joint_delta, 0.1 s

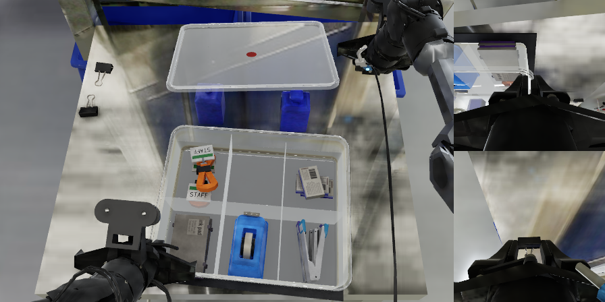R joints 7 145 -131 -2 61 14, 579 -237 17, 36 2 -93, 9 99 6, 32. L joints -64 73 -32 43 44 -88, 199 137 66, 57 -4 -82, 7 100 0, 3. Camera 7 -14 705, 49 6 -87, 4 -100 -5

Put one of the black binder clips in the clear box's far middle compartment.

R501481498499510499488 L500500500500500500497
